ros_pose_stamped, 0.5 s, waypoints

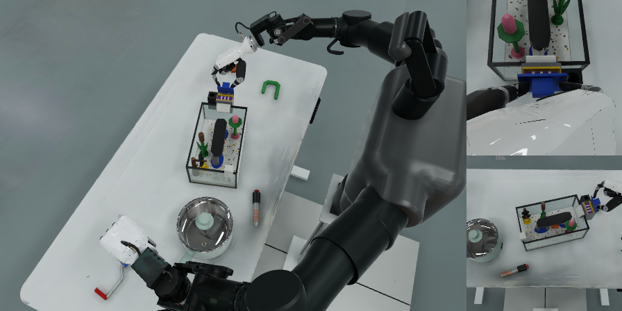R 492 -168 156, -11 62 -77, 97 24 5, 34, tips -30 97 192, -31 164 205, -32 117 142, -51 122 141, -69 129 139. L 473 389 201, 26 -34 -90, 92 -19 34, 47, tips 11 91 200, 12 166 210, 20 115 147, 38 118 146, 56 125 146. Camera 148 525 1002, 21 -46 -86, -91 -41 0
right_pose: {position: {x: 0.4917, y: -0.1685, z: 0.1560}, orientation: {x: -0.572, y: -0.748, z: -0.227, w: 0.249}}
right_gripper: {position: 0.0340}
right_thumb: {thumb_x: -0.0297, thumb_y: 0.0967, thumb_z: 0.1920}
right_index: {index_x: -0.0308, index_y: 0.1642, index_z: 0.2051}
right_middle: {middle_x: -0.0324, middle_y: 0.1173, middle_z: 0.1415}
right_ring: {ring_x: -0.0514, ring_y: 0.1222, ring_z: 0.1411}
right_little: {little_x: -0.0691, little_y: 0.1293, little_z: 0.1390}
left_pose: {position: {x: 0.4734, y: 0.3892, z: 0.2005}, orientation: {x: 0.772, y: 0.596, z: -0.002, w: 0.222}}
left_gripper: {position: 0.0465}
left_thumb: {thumb_x: 0.0114, thumb_y: 0.0908, thumb_z: 0.1998}
left_index: {index_x: 0.0117, index_y: 0.1662, index_z: 0.2104}
left_middle: {middle_x: 0.0201, middle_y: 0.1153, middle_z: 0.1469}
left_ring: {ring_x: 0.0384, ring_y: 0.1179, ring_z: 0.1462}
left_little: {little_x: 0.0564, little_y: 0.1251, little_z: 0.1462}

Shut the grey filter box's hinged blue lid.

right_pose: {position: {x: 0.4856, y: -0.1485, z: 0.1479}, orientation: {x: -0.582, y: -0.765, z: -0.191, w: 0.199}}
right_gripper: {position: 0.0332}
left_pose: {position: {x: 0.4733, y: 0.3891, z: 0.2004}, orientation: {x: 0.772, y: 0.596, z: -0.002, w: 0.222}}
left_gripper: {position: 0.0485}
left_thumb: {thumb_x: 0.0114, thumb_y: 0.0913, thumb_z: 0.1998}
left_index: {index_x: 0.0117, index_y: 0.1658, index_z: 0.2104}
